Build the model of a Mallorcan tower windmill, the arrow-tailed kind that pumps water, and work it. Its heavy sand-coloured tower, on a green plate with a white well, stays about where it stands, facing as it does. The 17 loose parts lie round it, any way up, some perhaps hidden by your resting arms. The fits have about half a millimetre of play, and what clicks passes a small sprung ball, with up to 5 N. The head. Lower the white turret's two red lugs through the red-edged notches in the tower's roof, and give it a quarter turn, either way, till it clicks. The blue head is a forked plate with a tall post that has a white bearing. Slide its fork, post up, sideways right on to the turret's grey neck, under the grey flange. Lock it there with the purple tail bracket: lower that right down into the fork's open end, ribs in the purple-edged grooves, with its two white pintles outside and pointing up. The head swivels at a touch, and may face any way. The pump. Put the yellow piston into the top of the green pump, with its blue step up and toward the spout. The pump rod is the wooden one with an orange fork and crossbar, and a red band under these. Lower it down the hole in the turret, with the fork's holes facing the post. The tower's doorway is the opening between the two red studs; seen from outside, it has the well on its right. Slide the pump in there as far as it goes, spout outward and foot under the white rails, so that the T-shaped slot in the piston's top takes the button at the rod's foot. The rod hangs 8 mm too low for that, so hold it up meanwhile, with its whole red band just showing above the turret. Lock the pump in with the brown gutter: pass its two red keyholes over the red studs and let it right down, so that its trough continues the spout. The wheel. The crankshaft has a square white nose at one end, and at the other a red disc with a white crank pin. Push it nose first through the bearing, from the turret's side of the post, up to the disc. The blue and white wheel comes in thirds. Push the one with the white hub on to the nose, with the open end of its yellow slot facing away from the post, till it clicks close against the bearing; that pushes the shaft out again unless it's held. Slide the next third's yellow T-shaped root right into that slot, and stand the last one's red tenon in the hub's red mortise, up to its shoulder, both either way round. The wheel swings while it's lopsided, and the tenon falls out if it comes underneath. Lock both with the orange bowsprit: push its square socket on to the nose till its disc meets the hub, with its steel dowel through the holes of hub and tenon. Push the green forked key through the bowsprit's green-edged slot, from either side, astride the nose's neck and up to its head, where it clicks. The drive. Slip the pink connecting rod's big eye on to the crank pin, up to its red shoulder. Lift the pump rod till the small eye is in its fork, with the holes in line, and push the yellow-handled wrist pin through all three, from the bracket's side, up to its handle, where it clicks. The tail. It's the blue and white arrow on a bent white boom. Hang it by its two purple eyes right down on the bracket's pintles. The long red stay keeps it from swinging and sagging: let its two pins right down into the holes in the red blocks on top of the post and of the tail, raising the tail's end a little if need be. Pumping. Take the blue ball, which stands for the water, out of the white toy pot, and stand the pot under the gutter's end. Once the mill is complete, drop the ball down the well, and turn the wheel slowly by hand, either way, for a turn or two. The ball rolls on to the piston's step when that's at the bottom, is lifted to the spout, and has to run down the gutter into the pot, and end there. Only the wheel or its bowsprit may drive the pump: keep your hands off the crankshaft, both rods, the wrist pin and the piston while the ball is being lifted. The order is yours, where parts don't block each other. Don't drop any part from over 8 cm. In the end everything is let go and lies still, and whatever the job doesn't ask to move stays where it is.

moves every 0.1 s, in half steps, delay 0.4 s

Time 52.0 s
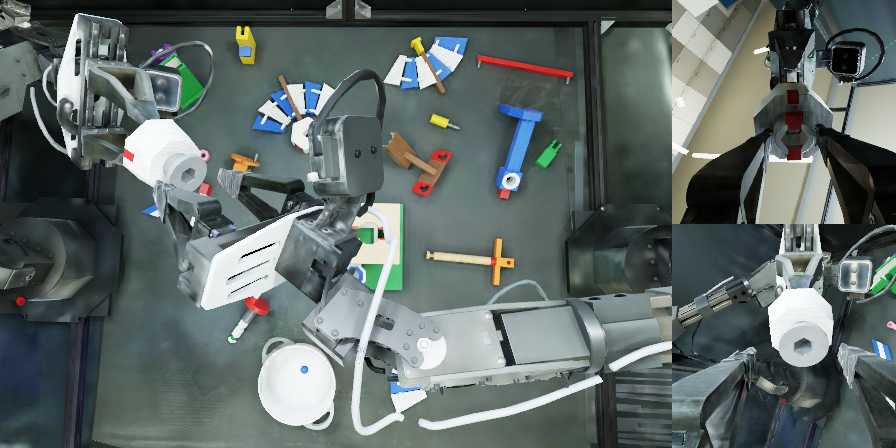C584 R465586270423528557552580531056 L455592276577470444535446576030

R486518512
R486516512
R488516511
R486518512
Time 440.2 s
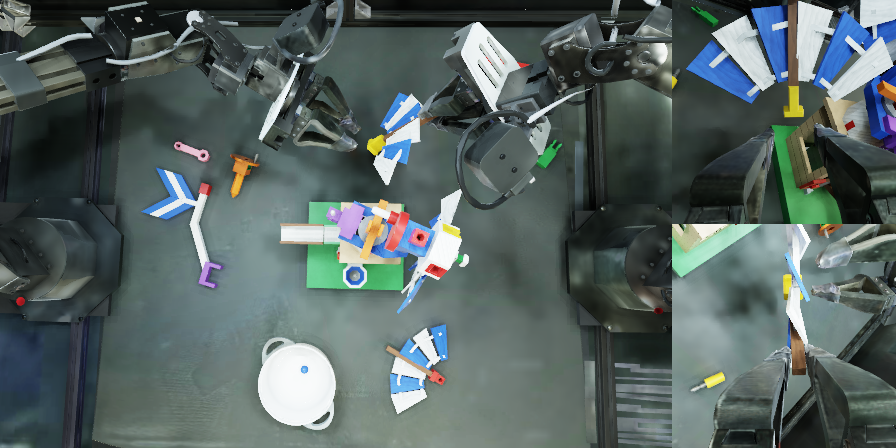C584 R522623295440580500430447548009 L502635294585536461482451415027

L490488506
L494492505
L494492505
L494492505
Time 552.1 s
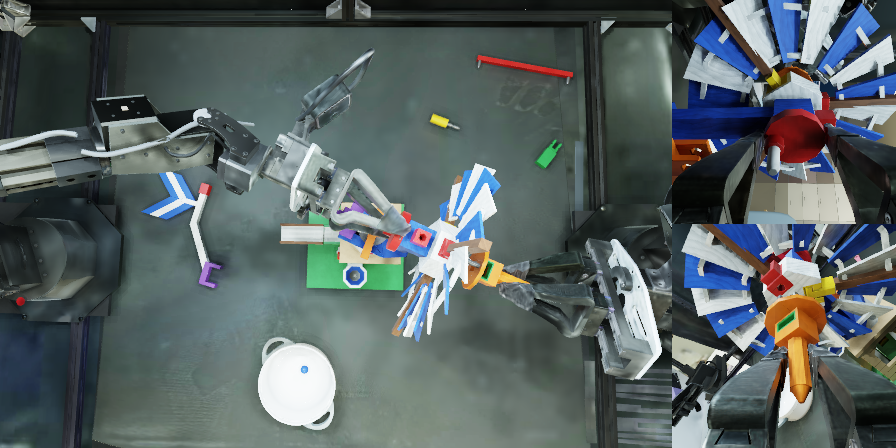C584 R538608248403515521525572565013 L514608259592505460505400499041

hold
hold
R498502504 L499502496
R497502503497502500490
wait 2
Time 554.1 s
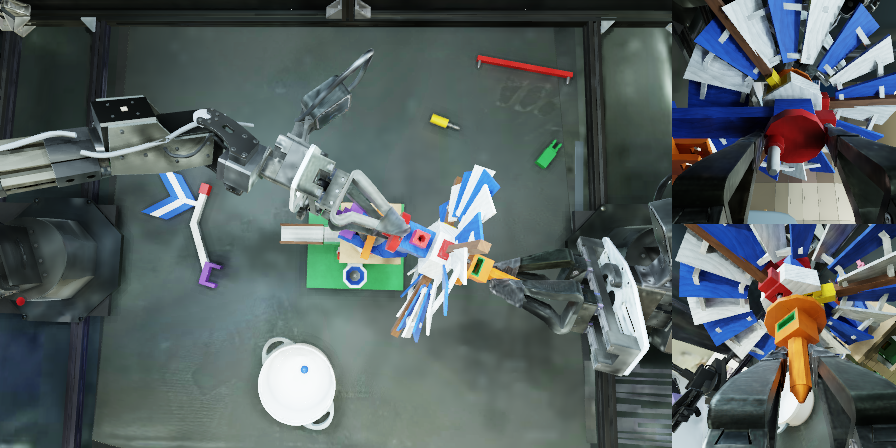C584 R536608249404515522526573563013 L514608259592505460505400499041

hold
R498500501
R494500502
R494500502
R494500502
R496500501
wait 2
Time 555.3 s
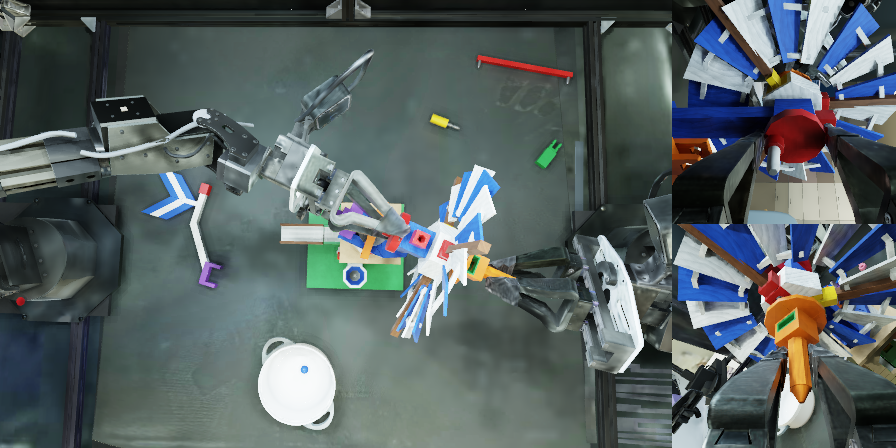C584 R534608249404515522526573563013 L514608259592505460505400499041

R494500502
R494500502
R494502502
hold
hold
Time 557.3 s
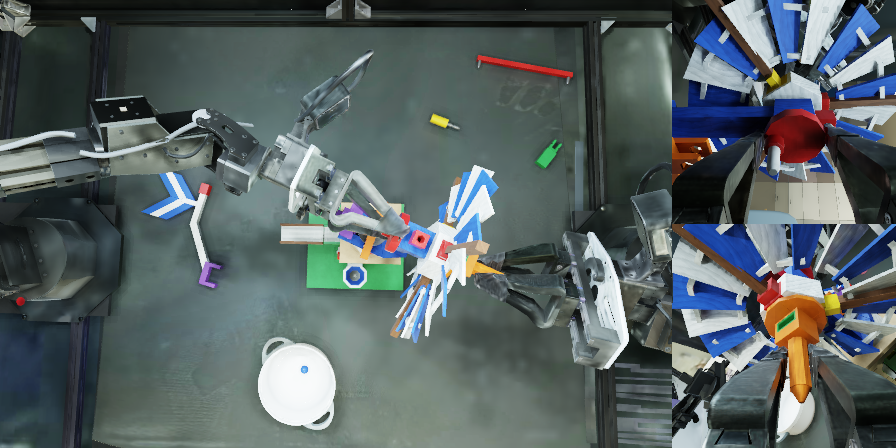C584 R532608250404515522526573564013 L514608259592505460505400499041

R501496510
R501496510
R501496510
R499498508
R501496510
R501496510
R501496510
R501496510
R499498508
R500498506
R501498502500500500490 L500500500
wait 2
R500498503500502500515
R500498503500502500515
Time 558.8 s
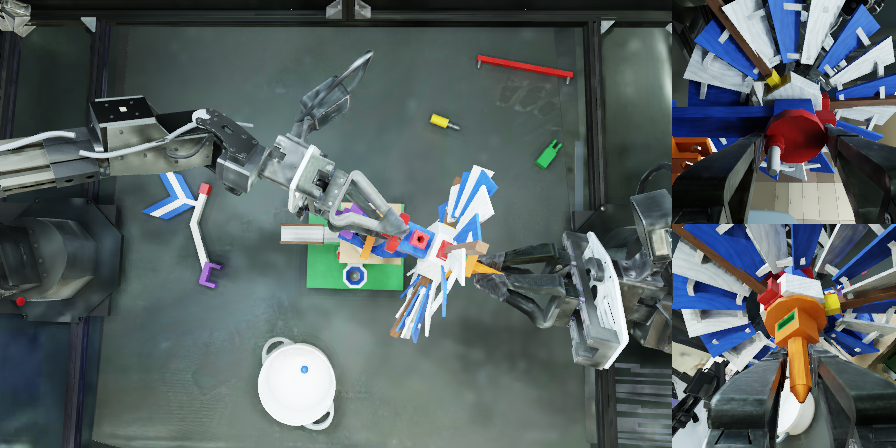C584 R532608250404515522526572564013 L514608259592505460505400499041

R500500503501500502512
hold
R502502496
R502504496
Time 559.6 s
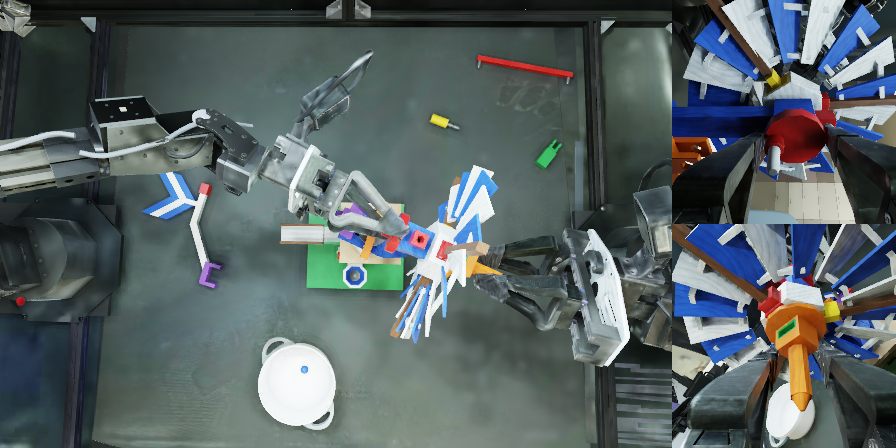C584 R531607251404514523526572564026 L514608259592505460505400499041

R519500494
R514502495
R513502497
R514502498
R513502497
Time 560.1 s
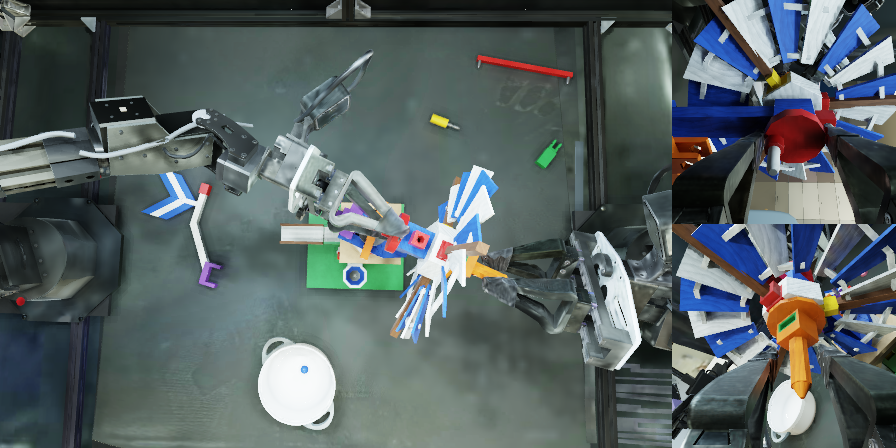C584 R534607250404514523525573564026 L514608259592505460505400499041

R511502498
R510502496
R510504496
R510504496
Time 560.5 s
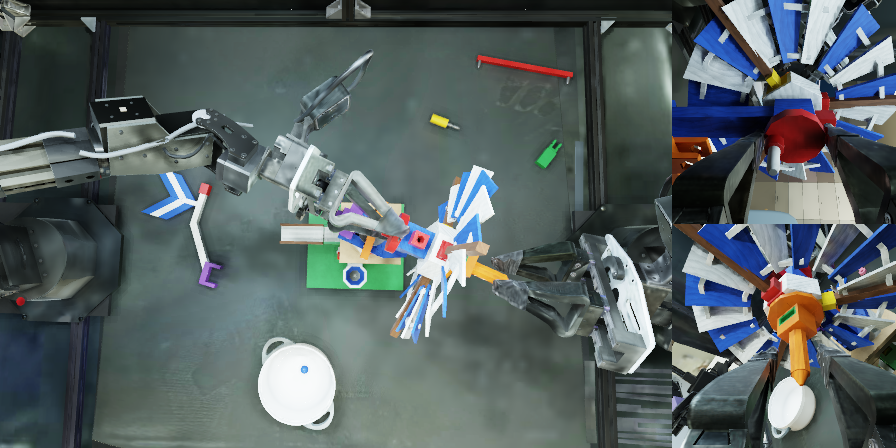C584 R536607250404513523525573563026 L514608259592505460505400499041

R510504499
R509504498
R509500498
R509502498
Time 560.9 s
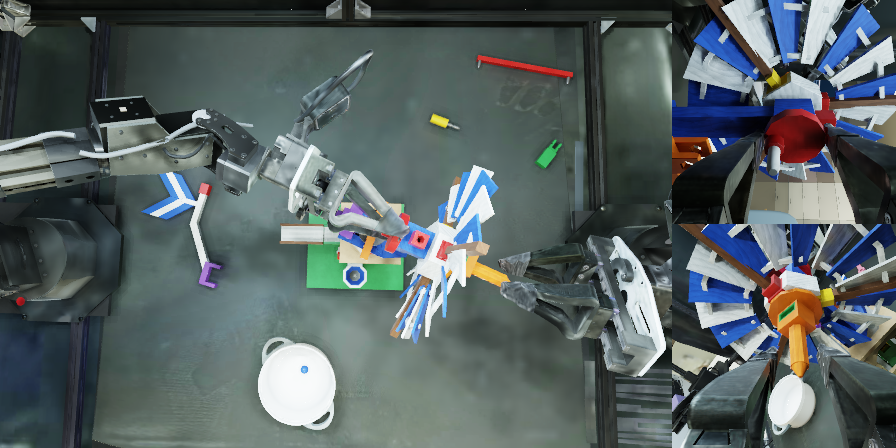C584 R538607249404513523525573563026 L514608259592505460505400499041

R509502498
R509504495
R509502498
R507502496
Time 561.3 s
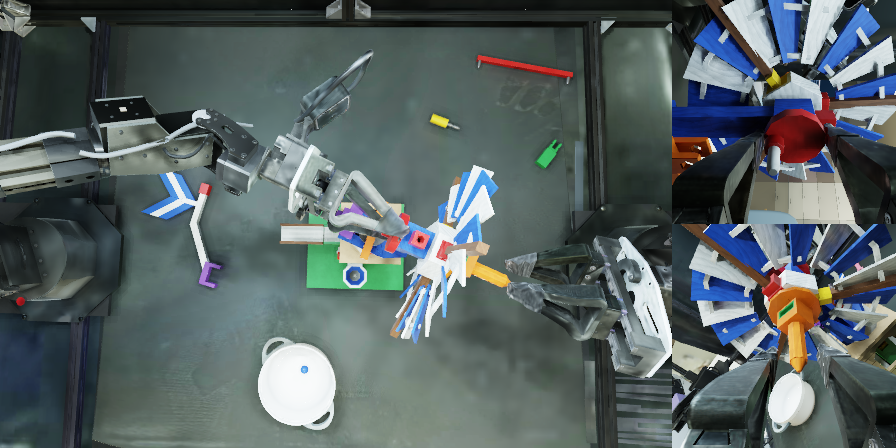C584 R539606249404513523525573563026 L514608259592505460505400499041

R506504498
R502504499
hold
hold
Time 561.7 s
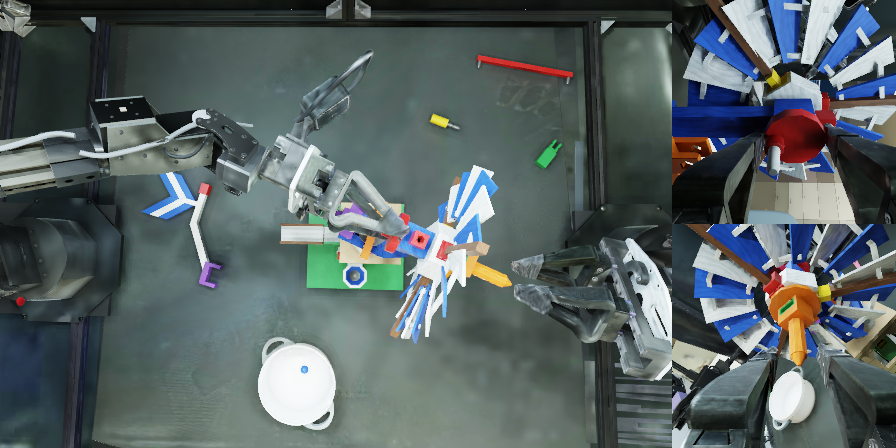C584 R541606249404513523525573563026 L514608259592505460505400499041

hold
hold
hold
hold
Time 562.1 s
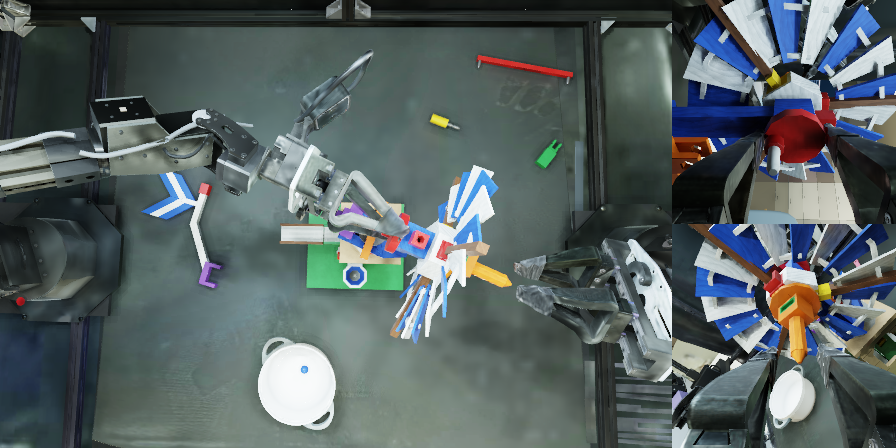C584 R541606249404513523525573563026 L514608259592505460505400499041

hold
R500502500500500497512
R500500500499500498512
R500498500500500500507
hold
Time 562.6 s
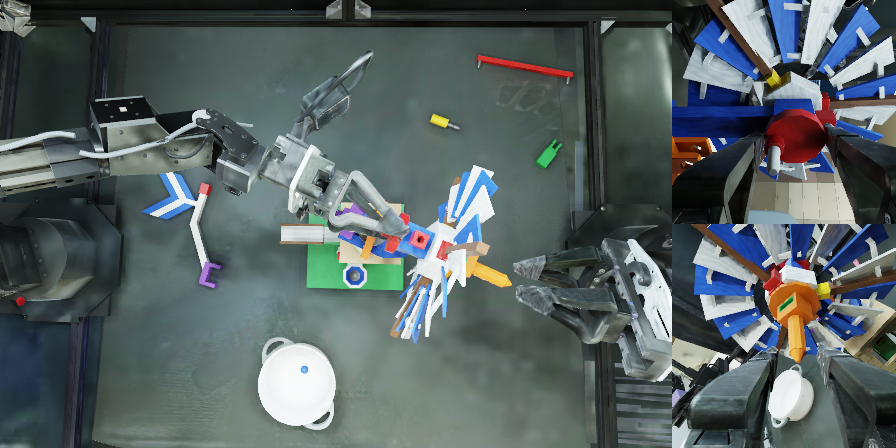C584 R541606249404514522525573564026 L514608259592505460505400499041

hold
hold
hold
hold
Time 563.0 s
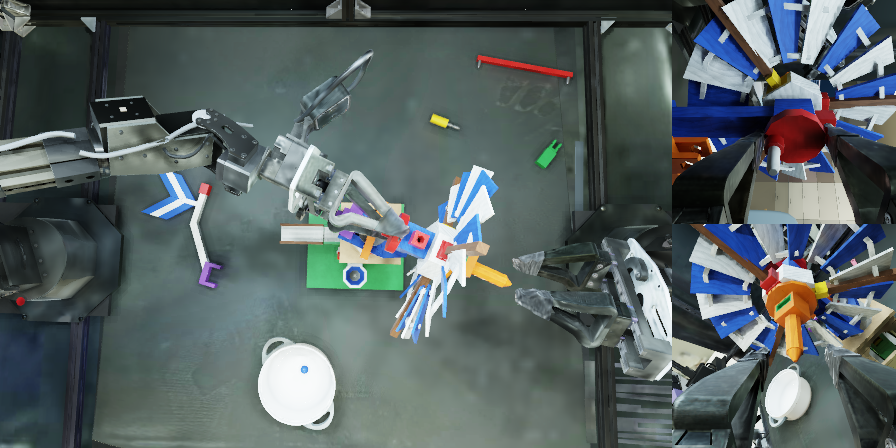C584 R541607249404514523526572564038 L514608259592505460505400499041

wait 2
R502492511496510498500
R510484536491530489500
R521486551487544479500
R525494541487538476500
R517500522493522485500
R507502505496508493500
hold
R499502496
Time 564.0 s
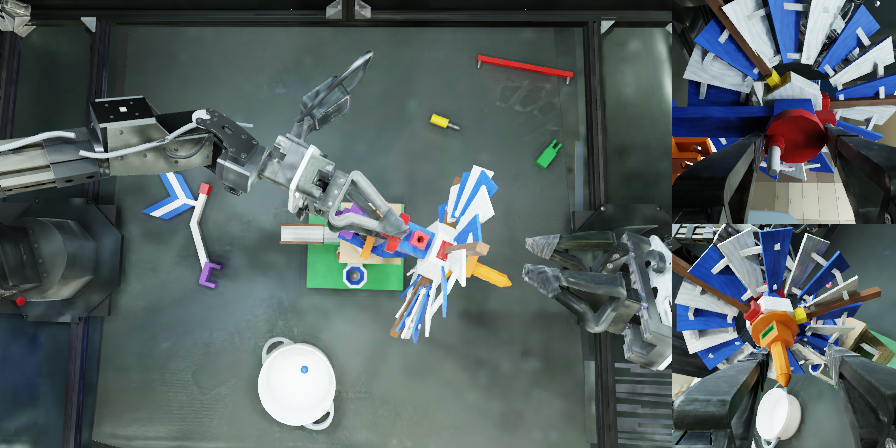C584 R544604256411522539542572555038 L514608259592505460505400499041

R499502496
R499500496
hold
hold
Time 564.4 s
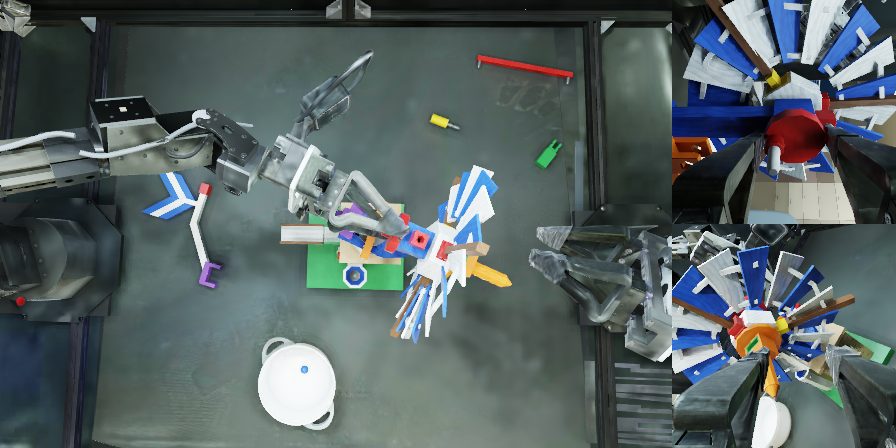C584 R545604258415527545549572550038 L514608259592505460505400499041

hold
R501510507499504496500
R505536530497520484500
R516568561494544468500
R533596590489566454500
R557614602484582445500
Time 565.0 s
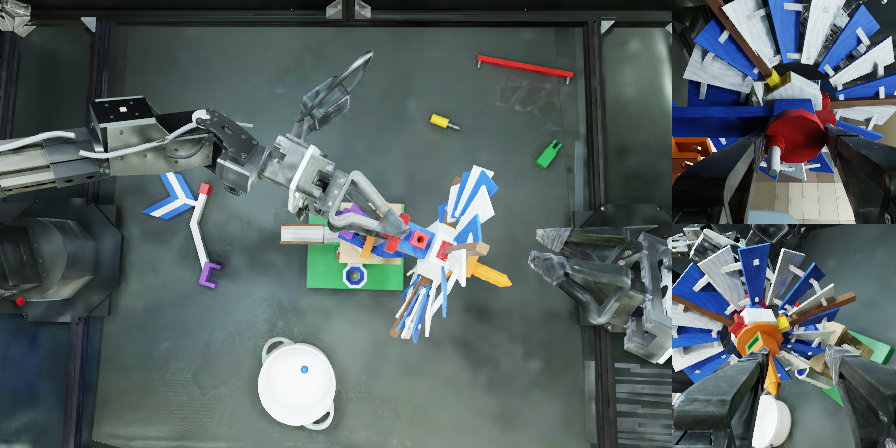C584 R545604257415528544549571550038 L514608259592505460505400499041

R578620599480590440500
R595616582476590442500
R599598559474584449500
R589576539477572459500
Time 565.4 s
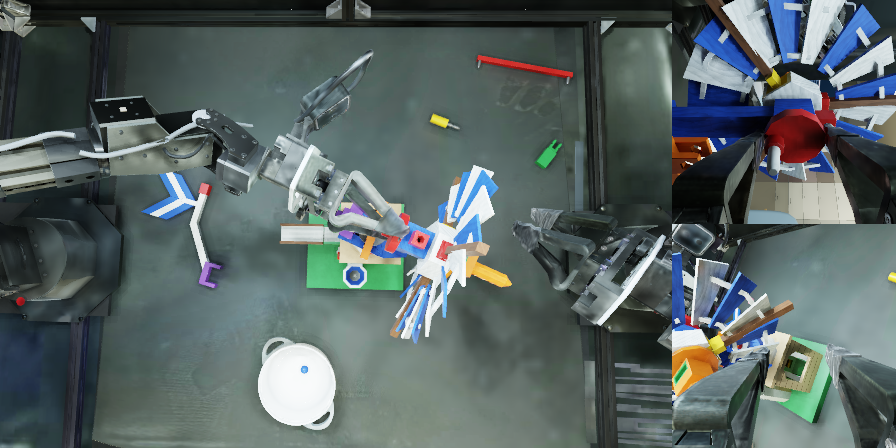C584 R550620270443549566578557525038 L514608259592505460505400499041

R562546520485548473500
R535522507492526488500
R515506502496512498500
R508502501
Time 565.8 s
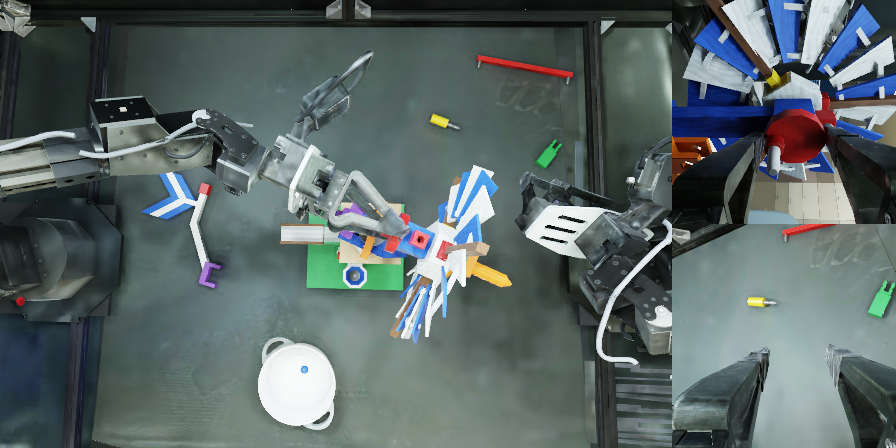C584 R564636281494567574593530480038 L514608259592505460505400499041

R507500502
R507500502
R505498503
R505500503
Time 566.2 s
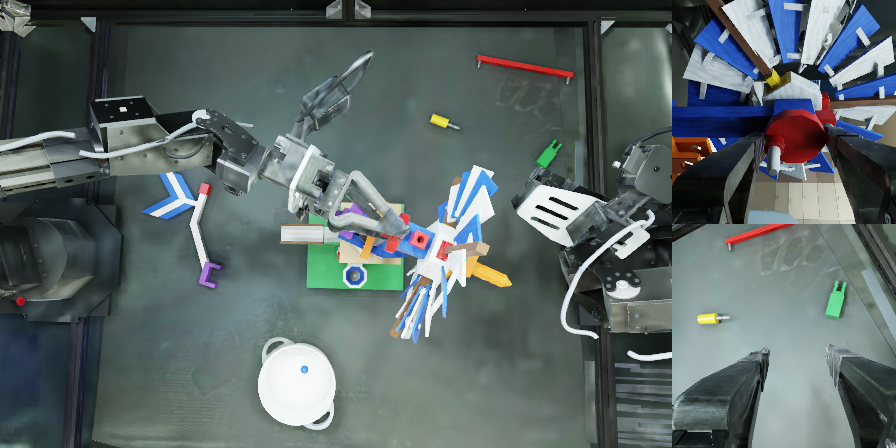C584 R569641282510571570592521465038 L514608259592505460505400499041

R504498502
hold
hold
R502514506499504496500
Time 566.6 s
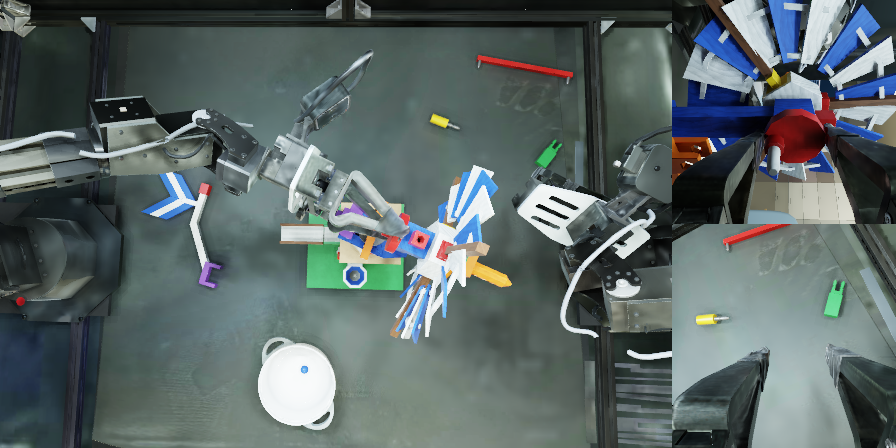C584 R570641283511571570591521464038 L514608259592505460505400499041

R509550519497516487500
R523592533493530477500
R540620540491542471500
R554620535488542471500
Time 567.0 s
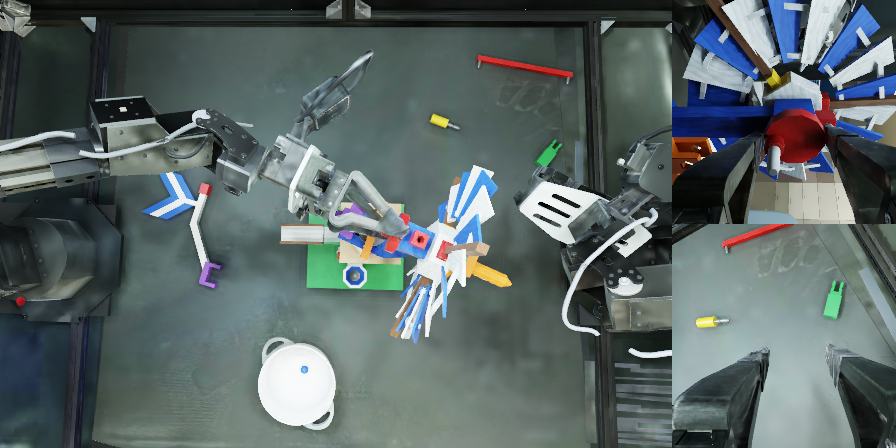C584 R570641283511571569591521463038 L514608259592505460505400499041

R549592523489530478500
R529548509494516490500
R516520500498506494500
R510508496
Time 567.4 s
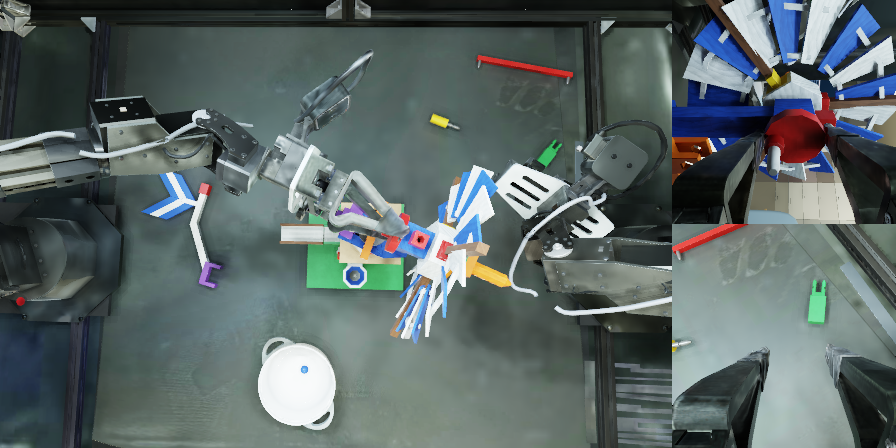C584 R575658289536571561582507443038 L514608259592505460505400499041

R509506498
R509504498
R509504498
R506504498
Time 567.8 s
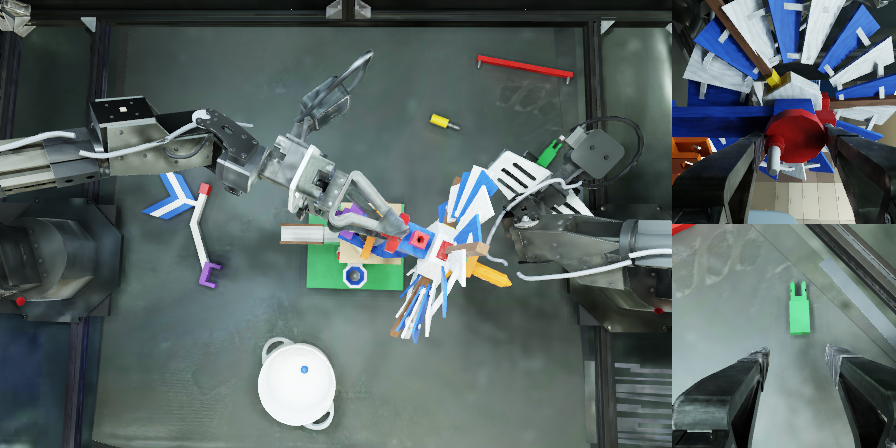C584 R577664291543571556578502437038 L514608259592505460505400499041

R504502499
hold
hold
hold
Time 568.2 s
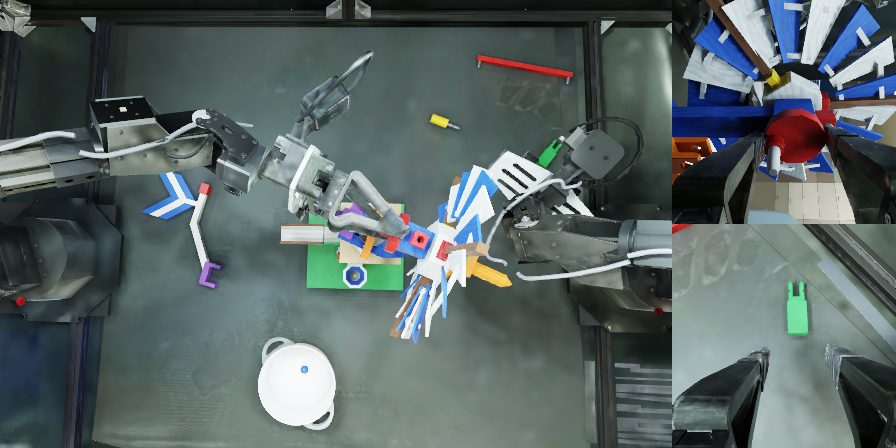C584 R578664290544570556578502437038 L514608259592505460505400499041

hold
R504508505
R508514509
R511516512
R510516515
R509514513
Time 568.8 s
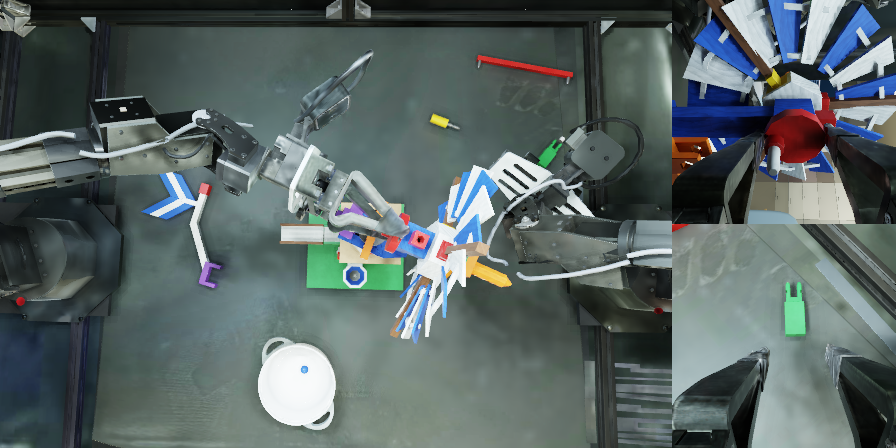C584 R578665290544570556578501437038 L514608259592505460505400499041

R508512512502500499500
R507510508
R507510508
R505510509
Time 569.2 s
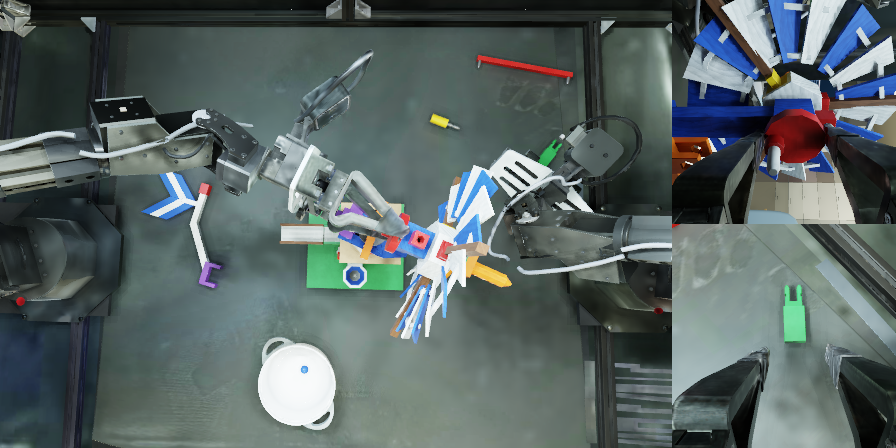C584 R580668292544571556578501437038 L514608259592505460505400499041

R508508509
R508506509
R507506508
R505506506
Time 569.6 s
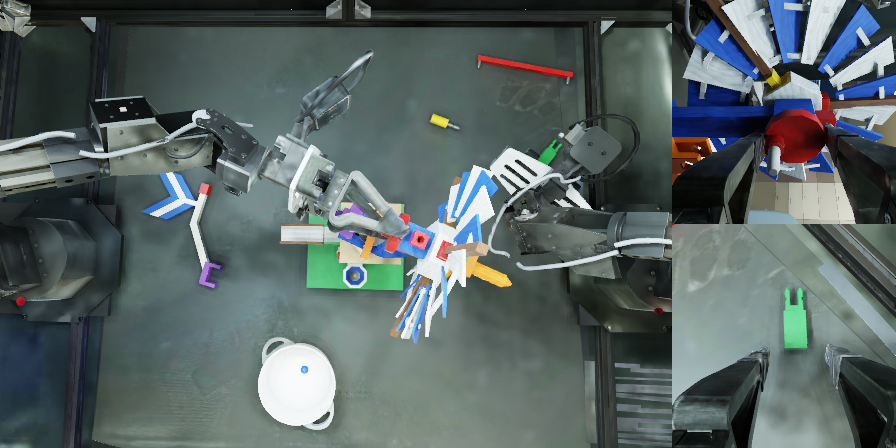C584 R581670293544570556578501437038 L514608259592505460505400499041

R504506505
R504506507
R504506507
R505506506
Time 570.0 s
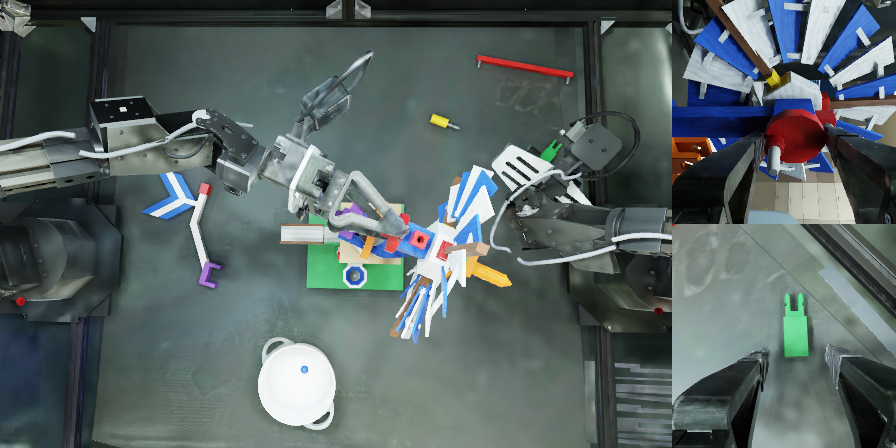C584 R582671295544570556578501437038 L514608259592505460505400499041

R507506505
R505504506
R505504506
R505506506
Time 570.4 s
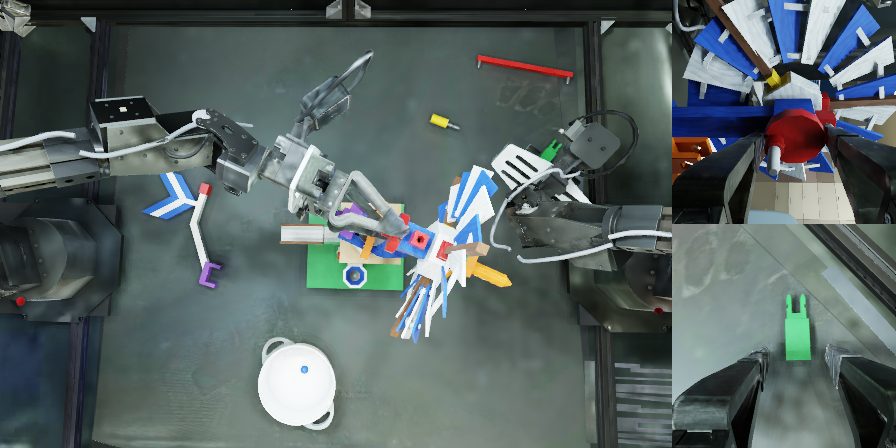C584 R583672296544570556578501437038 L514608259592505460505400499041

R505506506
R504504505
hold
hold
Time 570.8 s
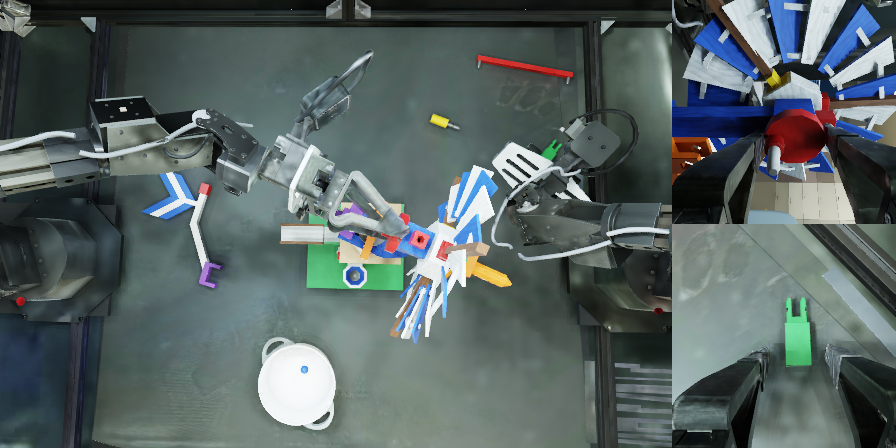C584 R583673296544570556578501437038 L514608259592505460505400499041

hold
hold
R500500500502502499462
R500500500502502499462
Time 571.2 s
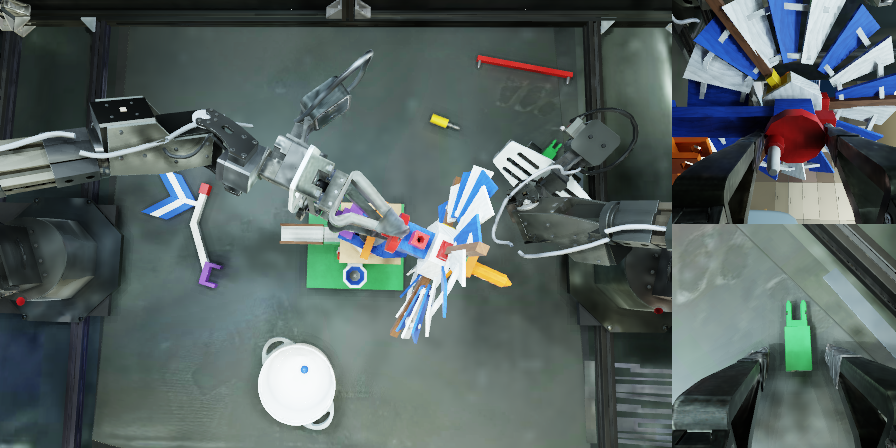C584 R584674297544570556578501437038 L514608259592505460505400499041

R498498501501500502477
R500498500500500500484
R497498500500500500484
R497498500501500502484
hold
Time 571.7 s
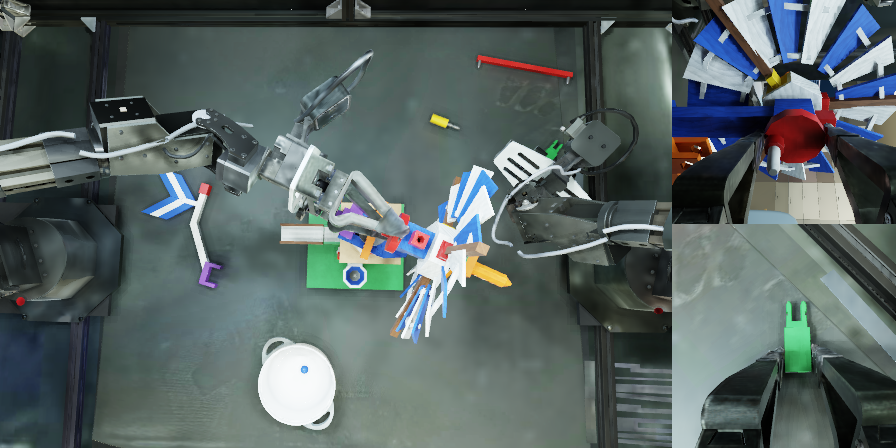C584 R584674297545570556577501437017 L514608259592505460505400499041

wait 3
R497486500
R500476500
R500476500
R500476500
R499472498
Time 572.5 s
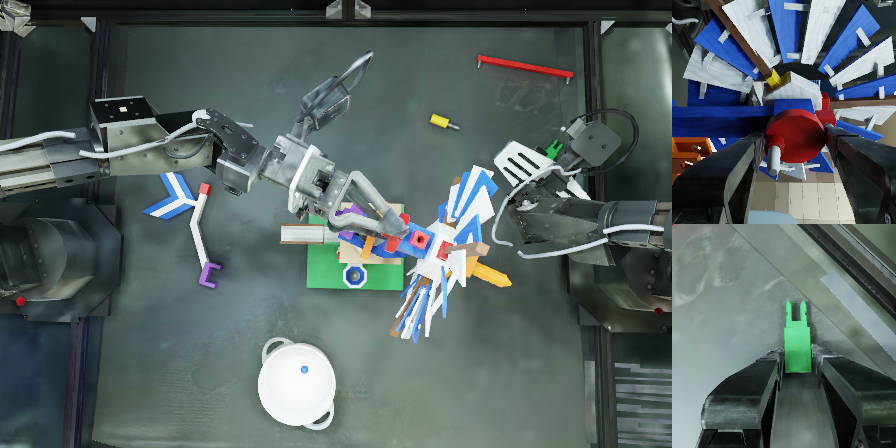C584 R584673297545569556577502437017 L514608259592505460505400499041

R497466500
R496464501
R493474501
R486486491494500505490
